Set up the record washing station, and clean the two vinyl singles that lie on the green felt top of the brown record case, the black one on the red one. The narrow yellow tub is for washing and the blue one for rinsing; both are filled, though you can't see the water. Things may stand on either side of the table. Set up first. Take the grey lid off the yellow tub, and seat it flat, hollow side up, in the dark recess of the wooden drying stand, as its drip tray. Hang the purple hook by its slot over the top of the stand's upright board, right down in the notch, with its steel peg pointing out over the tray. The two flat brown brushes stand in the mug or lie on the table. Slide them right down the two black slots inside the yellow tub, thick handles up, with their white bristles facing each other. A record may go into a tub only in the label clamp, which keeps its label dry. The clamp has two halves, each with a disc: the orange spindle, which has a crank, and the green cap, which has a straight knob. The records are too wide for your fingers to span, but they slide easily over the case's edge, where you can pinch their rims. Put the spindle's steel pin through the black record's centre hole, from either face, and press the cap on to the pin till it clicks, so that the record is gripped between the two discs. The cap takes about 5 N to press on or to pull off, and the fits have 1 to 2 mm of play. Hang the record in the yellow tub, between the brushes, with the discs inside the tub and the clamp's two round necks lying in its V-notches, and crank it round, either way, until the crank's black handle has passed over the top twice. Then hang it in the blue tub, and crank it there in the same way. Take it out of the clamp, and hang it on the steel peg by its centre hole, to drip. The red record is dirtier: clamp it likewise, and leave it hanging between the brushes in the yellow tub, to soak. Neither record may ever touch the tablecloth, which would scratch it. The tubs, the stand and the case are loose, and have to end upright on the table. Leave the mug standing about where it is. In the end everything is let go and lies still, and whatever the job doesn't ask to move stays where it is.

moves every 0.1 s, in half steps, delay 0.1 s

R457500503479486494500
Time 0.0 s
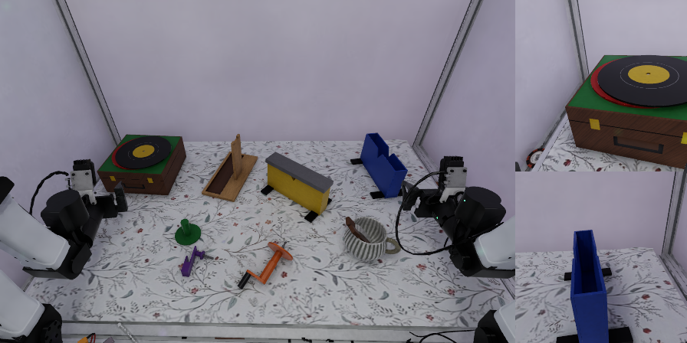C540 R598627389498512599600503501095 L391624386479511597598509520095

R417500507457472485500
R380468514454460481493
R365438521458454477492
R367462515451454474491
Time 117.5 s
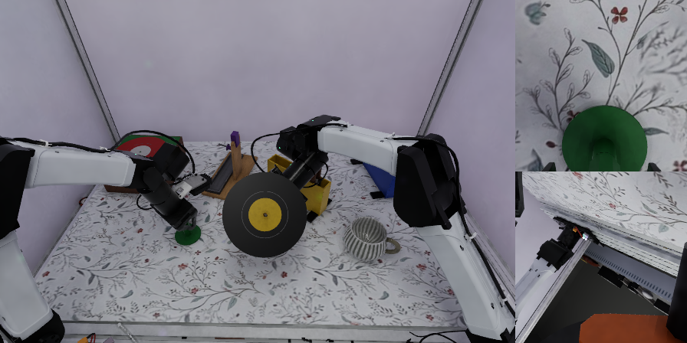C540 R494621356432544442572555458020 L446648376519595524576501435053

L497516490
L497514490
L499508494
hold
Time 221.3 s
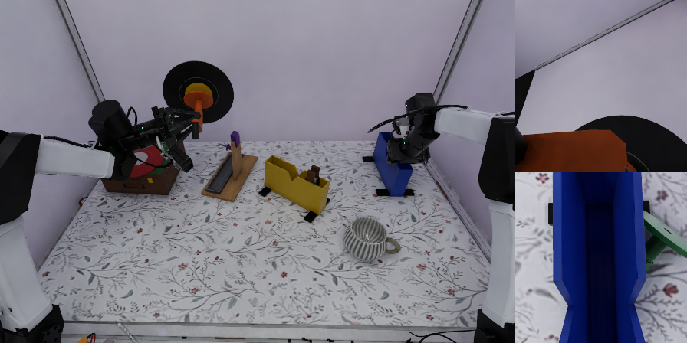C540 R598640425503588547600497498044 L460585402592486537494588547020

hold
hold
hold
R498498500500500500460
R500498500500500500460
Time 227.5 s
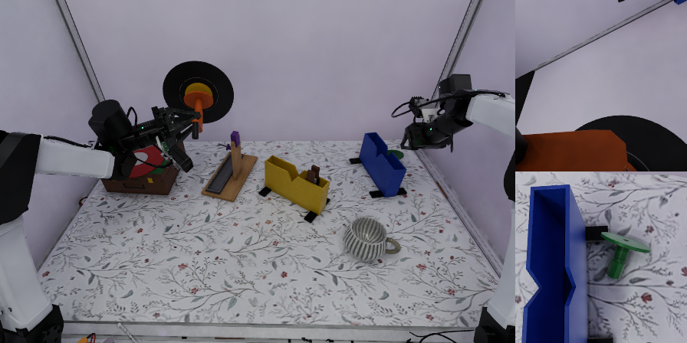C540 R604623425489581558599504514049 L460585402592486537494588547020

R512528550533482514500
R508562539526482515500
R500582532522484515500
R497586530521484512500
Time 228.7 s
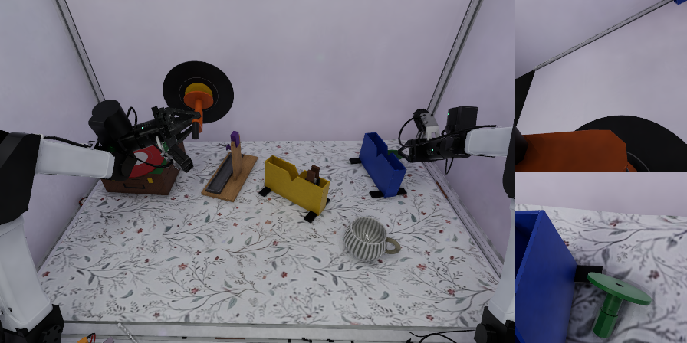C540 R608638435474562574596511525047 L460585402592486537494588547020

R498536500506494505500
R498538498503494506500
R498542496501494506500
R499542494501494506500
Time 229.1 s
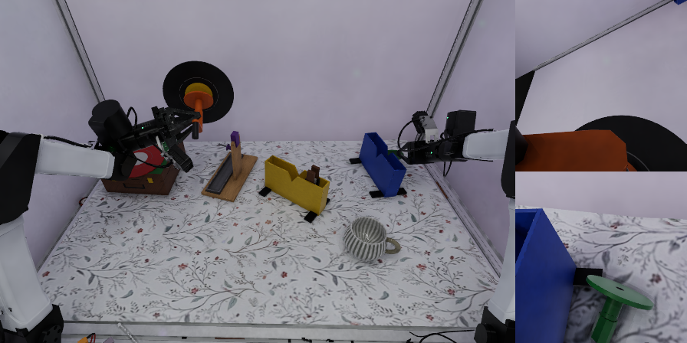C540 R608640436473559576596511526047 L460585402592486537494588547020

R497536494499494506500
R497530494499496506500
R497526494500496504500
R497524494500496504500
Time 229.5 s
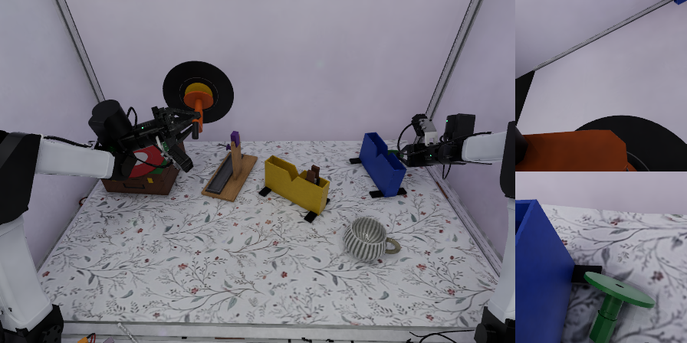C540 R608641436472559576596511527047 L460585402592486537494588547020

R497524494500496504500
R497524492
R499518494
R498508498
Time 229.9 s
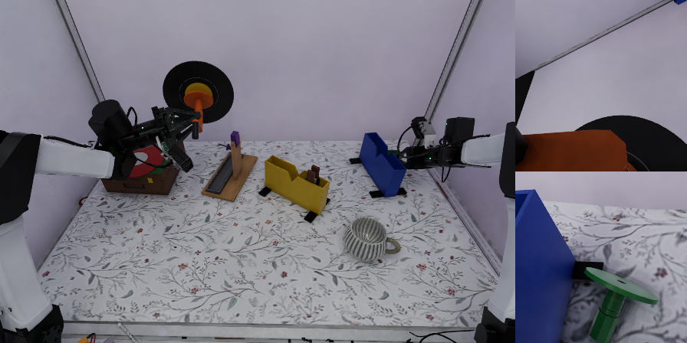C540 R608644435470559575595513528047 L460585402592486537494588547020

hold
R500494502
R500496502
hold
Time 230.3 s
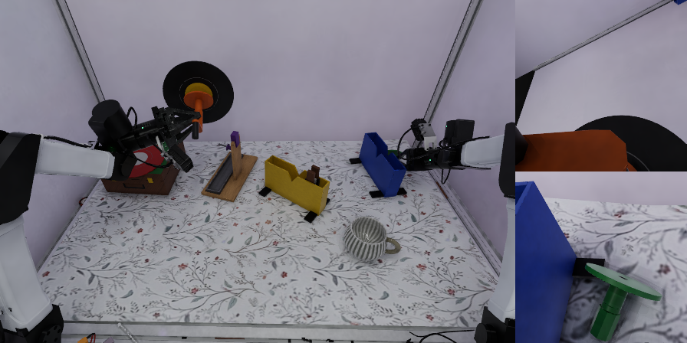C540 R608645435469558575595513528047 L460585402592486537494588547020

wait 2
R495512509
R488526517
R487540525
R488544531
R491522529
R488508533
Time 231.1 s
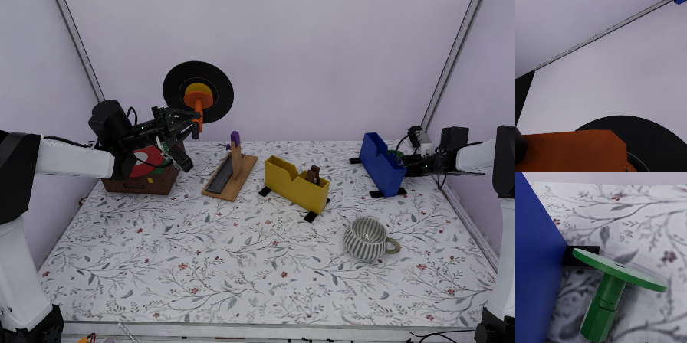C540 R608653436469560574595515528047 L460585402592486537494588547020

R486500535506500499500
R486496533506500497500
R485504528
R483508522
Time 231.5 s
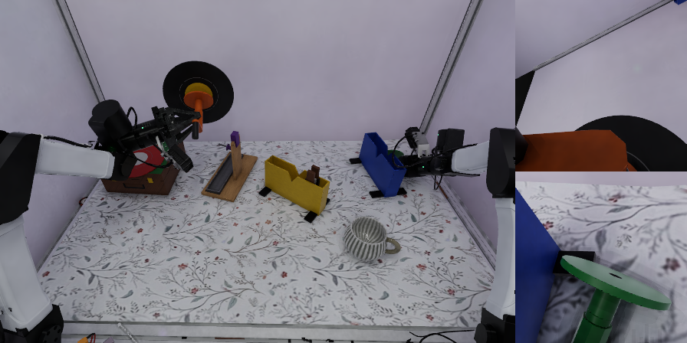C540 R608655439469559574595514528047 L460585402592486537494588547020

R483504526
R485500524
R487500525
R489502523
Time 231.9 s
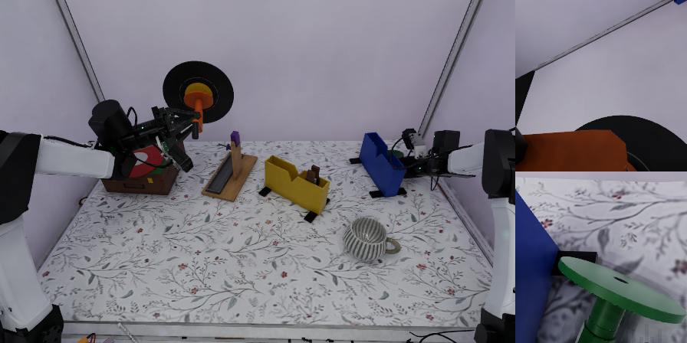C540 R606657441468559574595514529047 L460585402592486537494588547020

R489506525
R488506521
R488506515
R489506509
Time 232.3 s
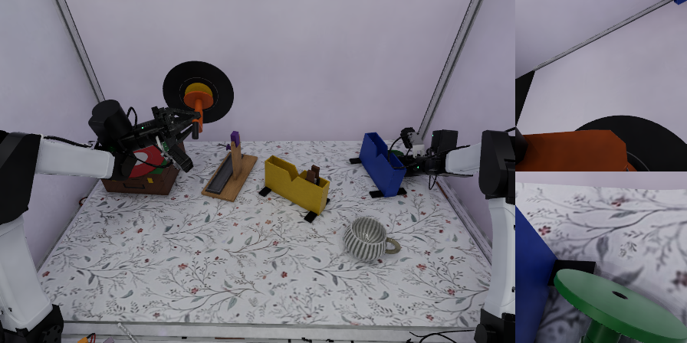C540 R606657443468558575594514530047 L460585402592486537494588547020

R491506507
R491506507
R491506507
R491506507
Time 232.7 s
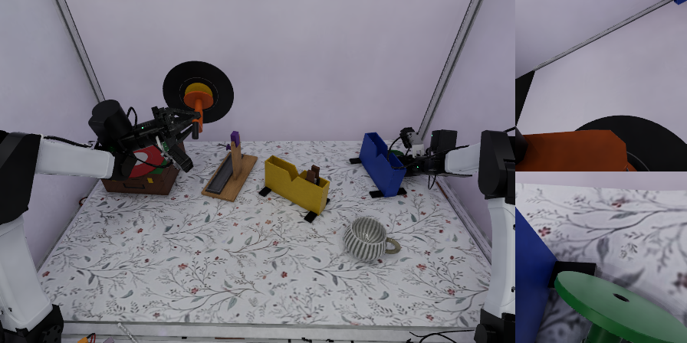C540 R606657443468558575595513529047 L460585402592486537494588547020

R496506504
hold
R504502498
R504502498
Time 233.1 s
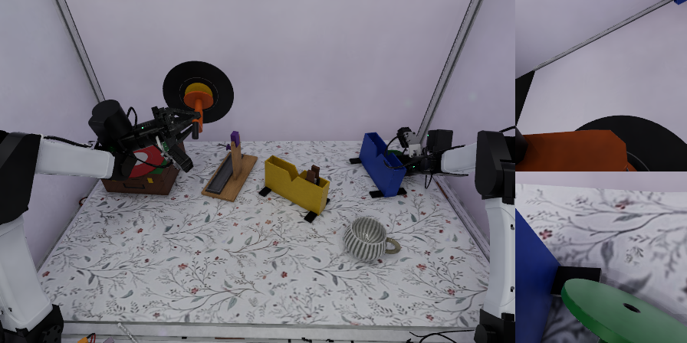C540 R604658444469558575595513529047 L460585402592486537494588547020

R504502498
R504502498
R504502498
R504502498
R502502498
R502502498
hold
R502502498500500500487
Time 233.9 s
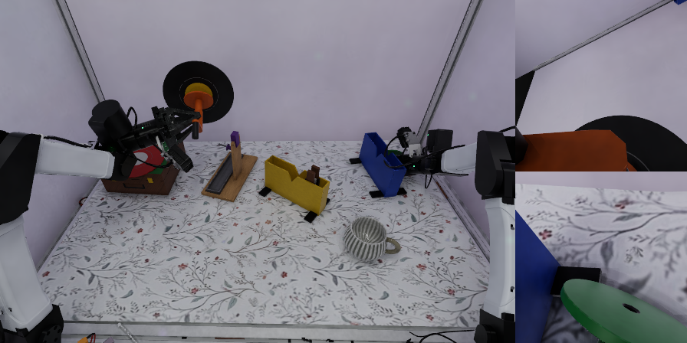C540 R604658444469558575595513529047 L460585402592486537494588547020

R502502498500500500487
R500500498500500502491
hold
hold
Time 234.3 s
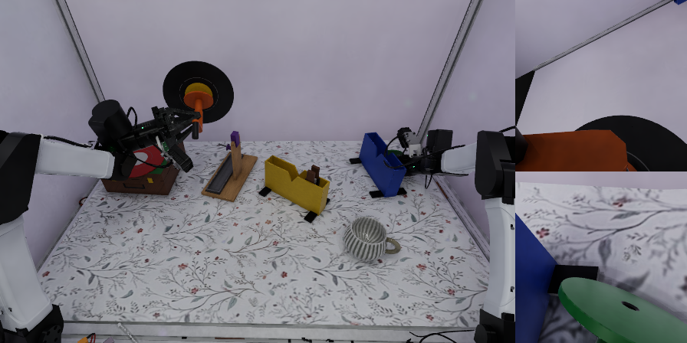C540 R605658444470559575595513528035 L460585402592486537494588547020

R496498498
R496498500500498502492
R496498498500498502492
R496498500502498500494
R496498500
R496498500
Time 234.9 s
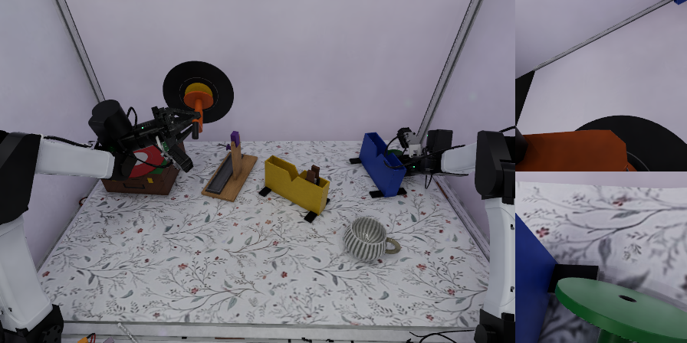C540 R605658444470559575595513528027 L460585402592486537494588547020

hold
R498498500502498500494
R498498500502498500494
R498498500502498500495
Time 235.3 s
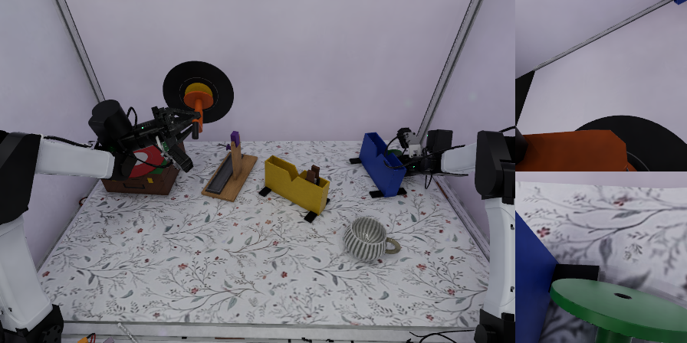C540 R604658444470559575595513528025 L460585402592486537494588547020

hold
hold
R498498500500500500475
hold
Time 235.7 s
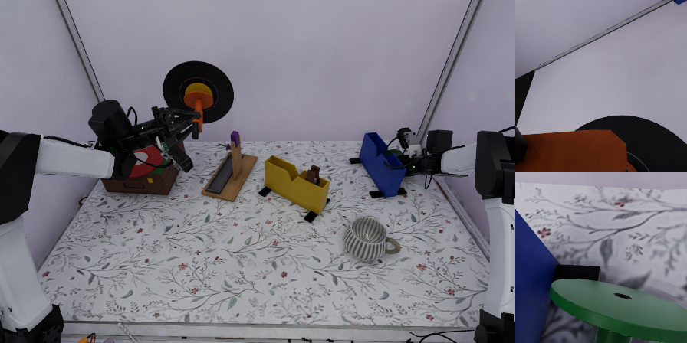C540 R604658444470558575595513528025 L460585402592486537494588547020

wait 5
R506488497
R513476493496500502490
R515460490
R512444487
R512424485
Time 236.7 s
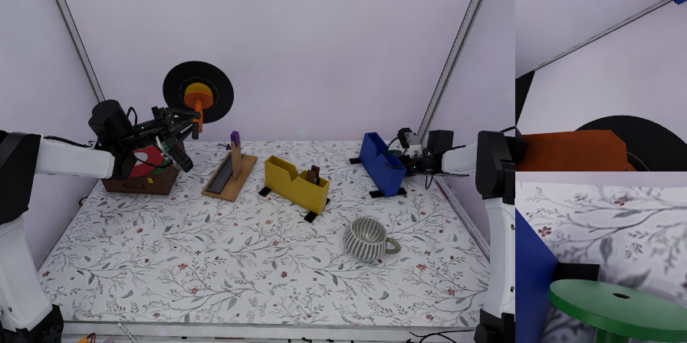C540 R605658443469559574595514528024 L460585402592486537494588547020

R512402487
R515380494506500497490
R518366498513502495490
R520386504513502493490
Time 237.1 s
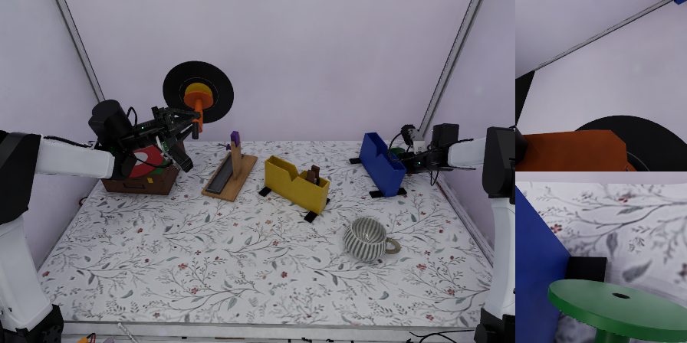C540 R605652440468562571594518528024 L460585402592486537494588547020

R515412508513500493490
R513438510511500495490
R513450510509500495490
R513448512511500495490
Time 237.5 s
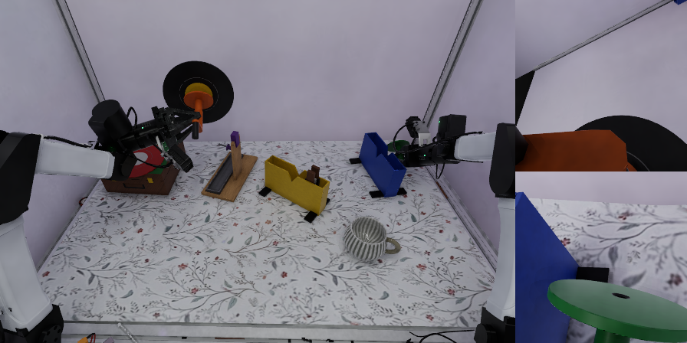C540 R605646439468562572595517528024 L460585402592486537494588547020

R513446514513500495490
R513448514513500495490
R509452513511500495490
R503464508508500497490
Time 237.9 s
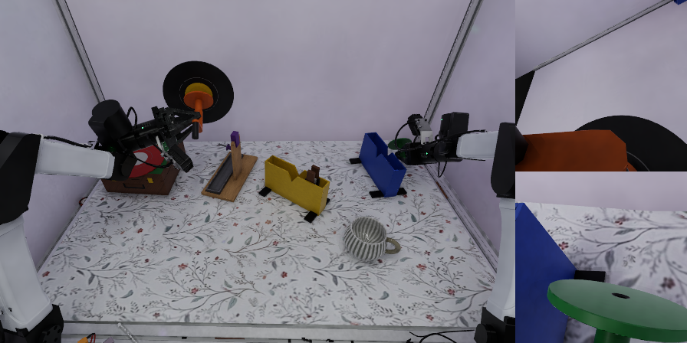C540 R607643440469560573595516528024 L460585402592486537494588547020

R500482504
R498504498
R498516498
R498516498
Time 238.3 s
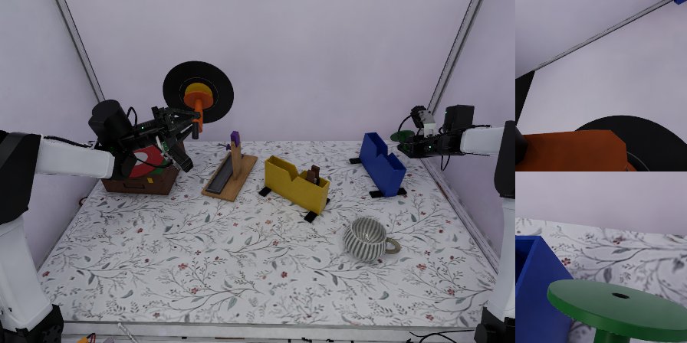C540 R607638441469558576595513528024 L460585402592486537494588547020

R498516498
R498516498
R498516498
R498516498
R498516498
R498516498
R498516498
R494490479491500505490
R490462461487498509490
R488430446485498512490
R485394438486498515490
R473370435490498517490
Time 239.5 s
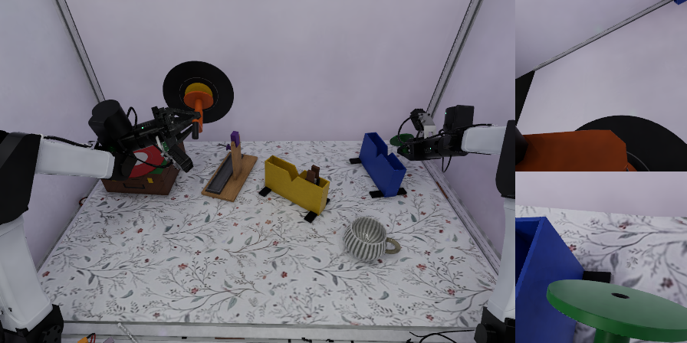C540 R606637437467562571594517528024 L460585402592486537494588547020

R464372431488498519490
R448402428479498522490
R434430424473498523490
R437452434473500521490
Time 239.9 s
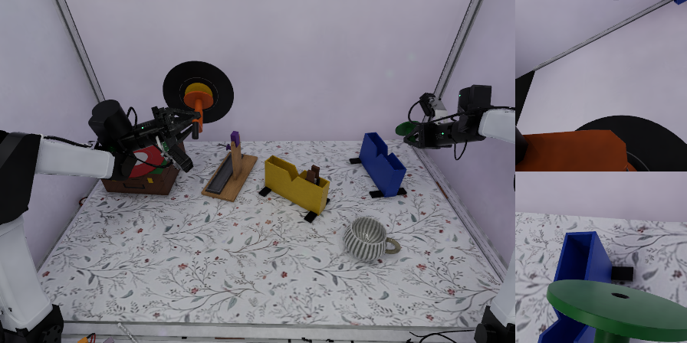C540 R603622428463564568593524527024 L460585402592486537494588547020

R425456435473498521490
R415454434475496521490
R413454430473496521490
R412454426473498521490
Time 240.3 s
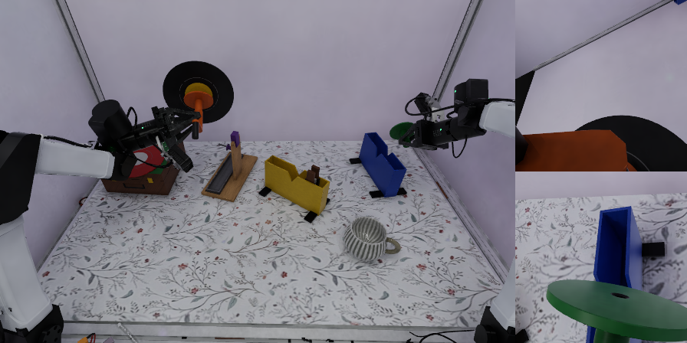C540 R594618421458568560591534524024 L460585402592486537494588547020

R412460422469500521490
R426470429472500519490
R426476427470502517490
R426480425466502516490
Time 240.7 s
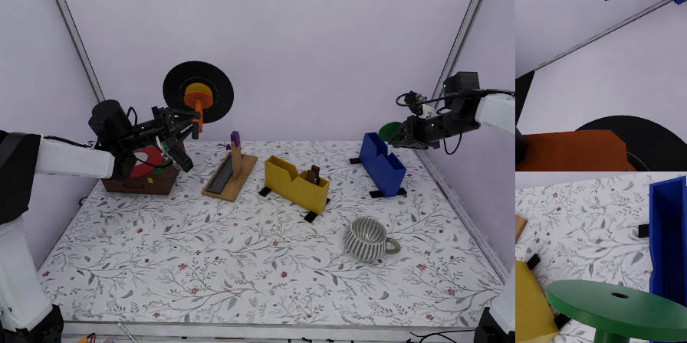C540 R583613413453571552588543522024 L460585402592486537494588547020

R428482429468504514490
R424480427466504514490
R424478427466504512490
R428478427467506510490
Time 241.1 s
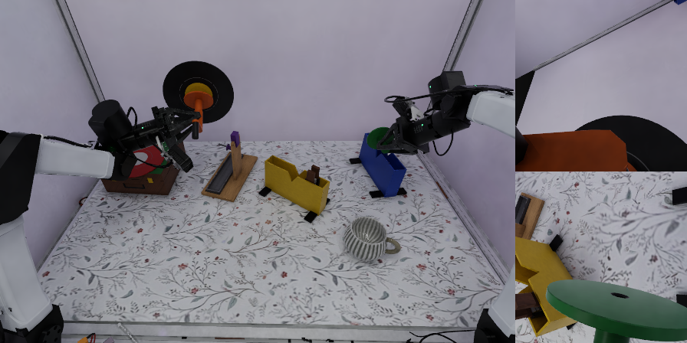C540 R572612405448575542585550516024 L460585402592486537494588547020

R424480425465506508490
R424478427463506506490
R424478425463508504490
R448476446474508501490
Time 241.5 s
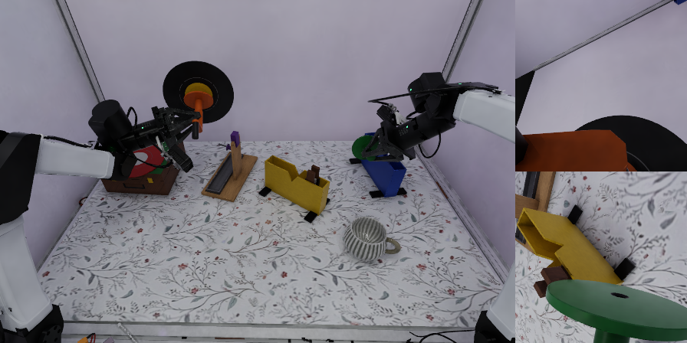C540 R560612396444578529582556507024 L460585402592486537494588547020

R450476448474510501490
R448474448474510499490
R434472440470508501490
R442476447474506499490
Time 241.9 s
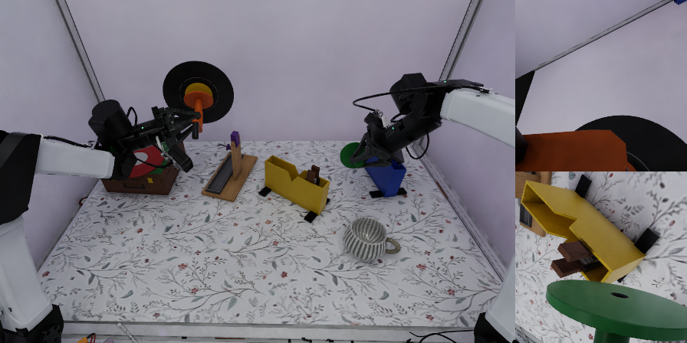C540 R551612389444580520582557499024 L460585402592486537494588547020

R442482445470506499490
R444490445468508496490
R432494442464508496490
R441504449466506494490
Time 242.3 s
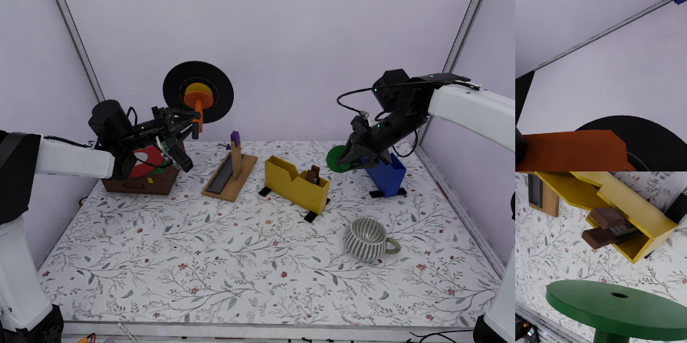C540 R541608382442581511581558493024 L460585402592486537494588547020

R441512449462508494490
R444512447460508493490
R434508444460508493490
R424506439458506493490
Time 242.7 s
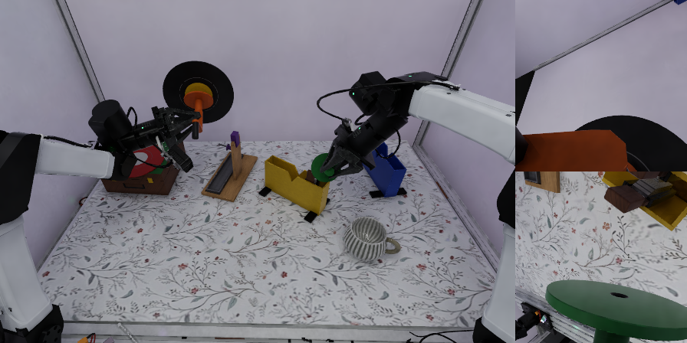C540 R531608376443582501581556485024 L460585402592486537494588547020

R421508437458506495490
R423510437456506495490
R423520435454506495490
R423524437455506493490
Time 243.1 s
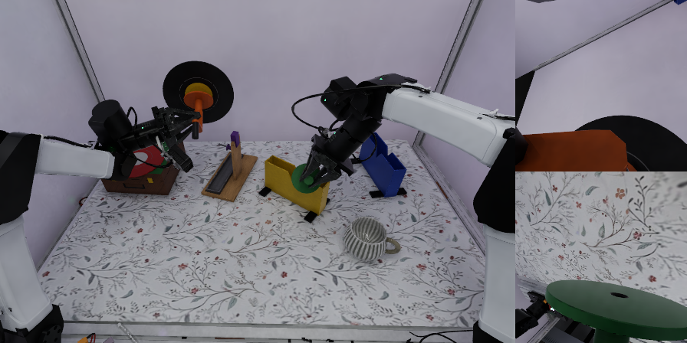C540 R518610369444582489582552477024 L460585402592486537494588547020

R434524444460506493490
R437532449463504492490
R439540453463504490490
R454532465469502490490
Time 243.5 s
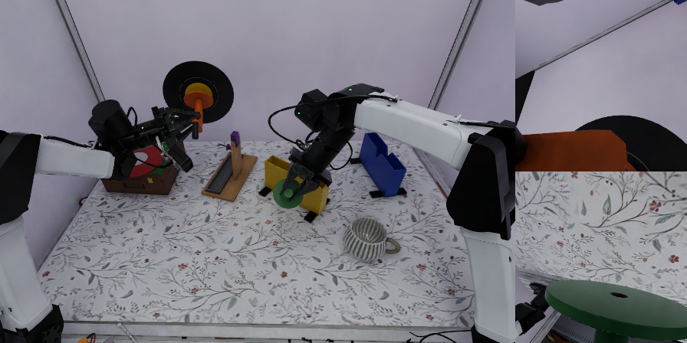C540 R507614363446581477583547470024 L460585402592486537494588547020

R455546467469502488490
R460556465467504488490
R457562469469504486490
R453570468467504486490
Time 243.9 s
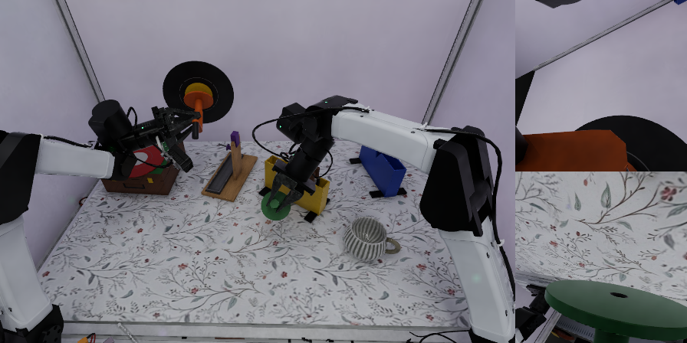C540 R500624360450580468585539464024 L460585402592486537494588547020

R457562473473502487490
R465552476475502489490
R474536479481502492490
R478526481483502494490
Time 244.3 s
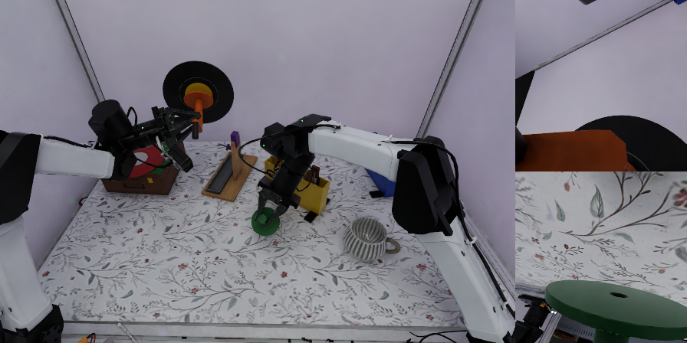C540 R494633360453580462586533461024 L460585402592486537494588547020

R486530480485502494490
R488534481486502496490
R492538479487502494490
R495536477487500494490
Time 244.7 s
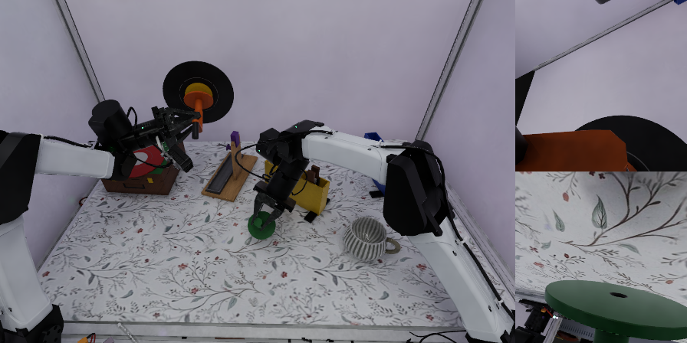C540 R492637360453579461586531460024 L460585402592486537494588547020

R497534477487500494490
R499534476487500494490
R503534474487500492490
R505532474487500492490
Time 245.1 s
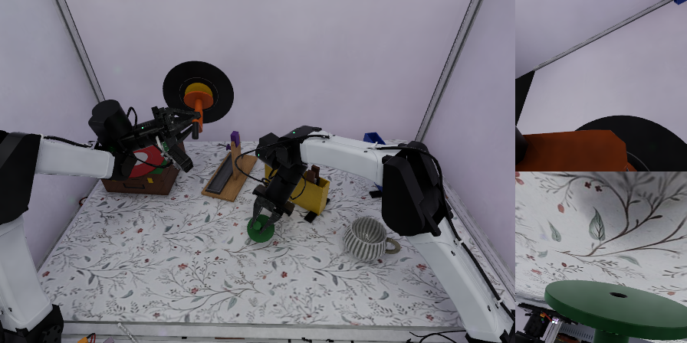C540 R491641360453579461586531459024 L460585402592486537494588547020

R505530476487500492490
R505530476487502492490
R504526478487500492490
R504522478487502492490
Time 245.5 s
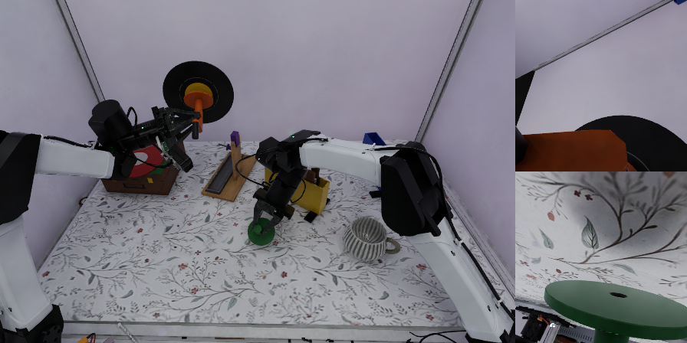C540 R492644360453579461586530459024 L460585402592486537494588547020

R502514480487500494490
R502512480489500495490
R504512478487500494490
R504510478489500495490
R504510480489500495490
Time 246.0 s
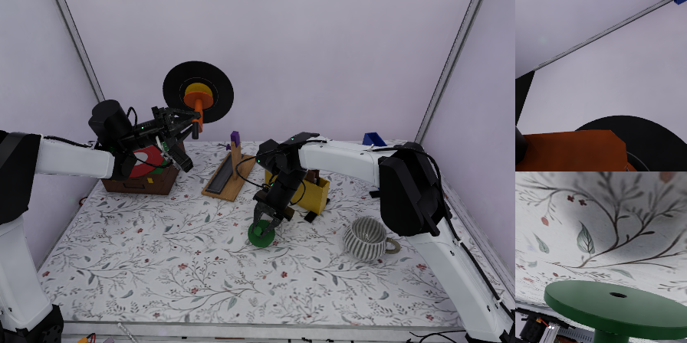C540 R491644360453579460586530459023 L460585402592486537494588547020

R504506482491500495490
R504504484493500495490
R503502490
R500498496
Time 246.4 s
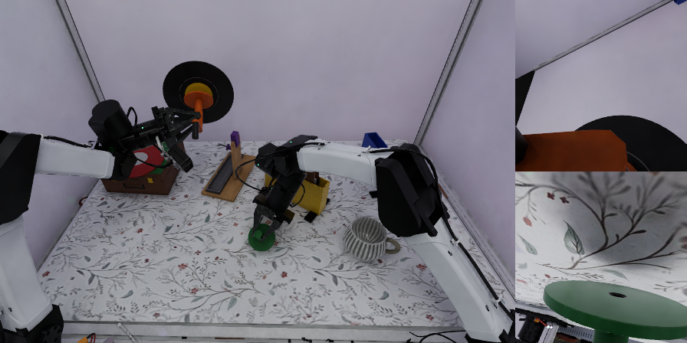C540 R492646358455578457587527458023 L460585402592486537494588547020

hold
hold
hold
R500498504
